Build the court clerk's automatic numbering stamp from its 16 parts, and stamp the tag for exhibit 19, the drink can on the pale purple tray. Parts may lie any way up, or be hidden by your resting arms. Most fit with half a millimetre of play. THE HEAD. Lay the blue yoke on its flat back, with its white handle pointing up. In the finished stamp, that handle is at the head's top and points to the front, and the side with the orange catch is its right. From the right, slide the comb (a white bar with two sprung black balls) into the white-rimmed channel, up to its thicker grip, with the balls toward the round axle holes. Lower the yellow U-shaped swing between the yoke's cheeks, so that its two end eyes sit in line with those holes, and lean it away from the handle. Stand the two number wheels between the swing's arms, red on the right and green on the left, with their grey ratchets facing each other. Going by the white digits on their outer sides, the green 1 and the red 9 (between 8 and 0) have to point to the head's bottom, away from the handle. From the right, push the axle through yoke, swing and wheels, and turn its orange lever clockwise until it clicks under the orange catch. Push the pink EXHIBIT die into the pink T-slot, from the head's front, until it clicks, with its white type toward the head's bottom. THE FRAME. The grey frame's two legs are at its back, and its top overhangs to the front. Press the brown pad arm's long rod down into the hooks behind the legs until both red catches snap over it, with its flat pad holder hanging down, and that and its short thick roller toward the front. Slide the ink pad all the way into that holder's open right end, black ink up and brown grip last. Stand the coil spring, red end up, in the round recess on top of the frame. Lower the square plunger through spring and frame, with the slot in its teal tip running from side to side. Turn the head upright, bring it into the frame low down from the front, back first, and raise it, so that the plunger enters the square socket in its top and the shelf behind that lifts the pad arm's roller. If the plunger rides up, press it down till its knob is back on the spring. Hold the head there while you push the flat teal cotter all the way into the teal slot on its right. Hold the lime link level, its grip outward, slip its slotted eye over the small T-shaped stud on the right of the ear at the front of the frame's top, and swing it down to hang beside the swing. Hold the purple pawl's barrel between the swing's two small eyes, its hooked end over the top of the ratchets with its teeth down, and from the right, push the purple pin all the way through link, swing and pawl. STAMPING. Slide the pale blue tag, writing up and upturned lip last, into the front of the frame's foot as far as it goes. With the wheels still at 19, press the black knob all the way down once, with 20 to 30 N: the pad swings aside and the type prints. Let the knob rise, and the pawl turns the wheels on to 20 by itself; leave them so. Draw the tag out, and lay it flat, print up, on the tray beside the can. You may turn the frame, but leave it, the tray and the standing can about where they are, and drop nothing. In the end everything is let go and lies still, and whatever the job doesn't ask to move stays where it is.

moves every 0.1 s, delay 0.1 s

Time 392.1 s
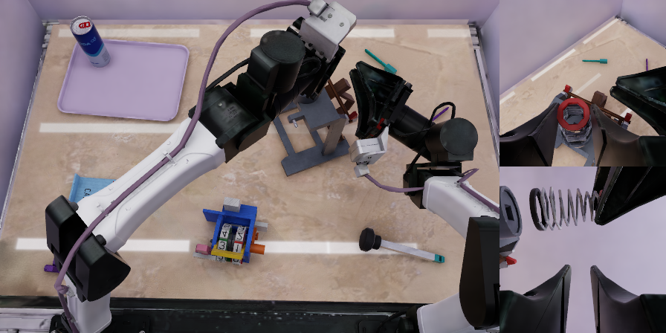C568 R542658359416482551516402492022 L530649362558525578578512438032

L500498500
L500498500
L500498500
hold
R503504497494502503500 L493500507497498499490
R505507494489505506500 L486503514494497499490
R508510491485508508500 L491510510495499499490
R511511493482510510500 L495520504497500501490
R514510492480512512500 L502523497497502501490
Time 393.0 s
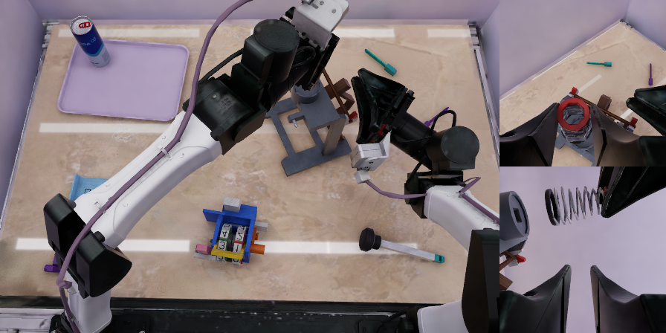C568 R544659355419483556521402500022 L526647367555525580581510442032

R516511490478513513500 L506521493497503502490
R517511487477515514500 L506509493499503500490
R519509486477515515500 L506504493500503499490
R519511486476516515500 L506504493500503499490
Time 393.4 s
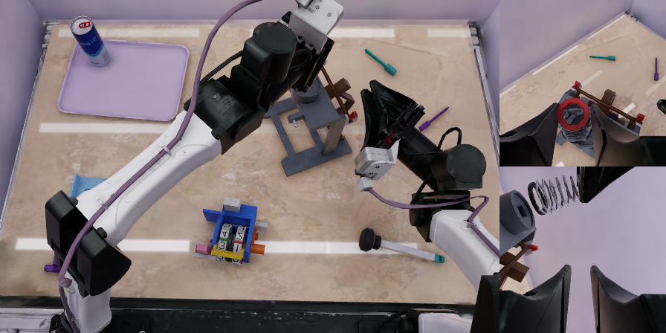C568 R548659349429484568533406512022 L526651366554528579580510442032

R521515487475516515500 L506505493500503499490
R521518488474516515500 L505504493499503500490
R521521487474516515500 L503499495
R521514488475516516500 L500494497
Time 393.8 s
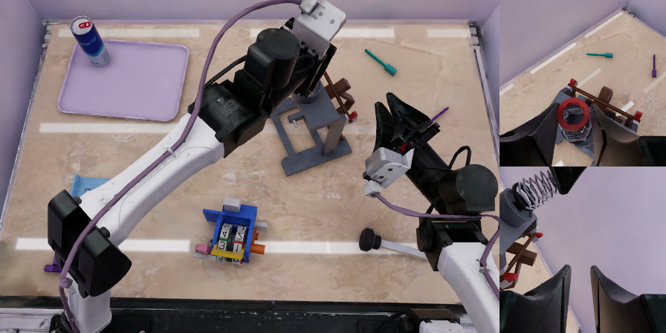C568 R554657343441486580548415521022 L528654365556529578579510440032

R520507488476516516500 L498494499
R520507487476516516500 L498494499
R521507487476516515500 L498494500
R524506486476516515500 L497494500
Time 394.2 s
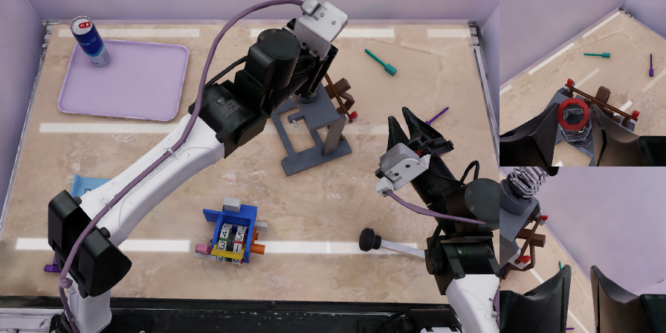C568 R560657337455494589563427527022 L528654365557529577579510439032

R527508485476517515500 L497494500
R527509484476517516500 L497494500
R526509482476517516500 L498495500
R524509481476517516500 L498497500
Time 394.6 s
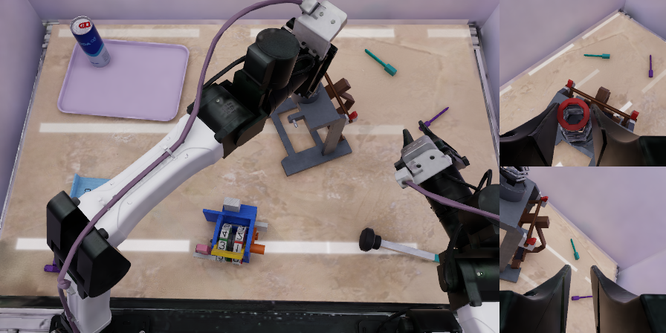C568 R566657331468506595577443530022 L528652365557528577579510439032

R521507479477516515500 L499500501
R520507478477515515500
R520506478477514515500
R516508479476513516500
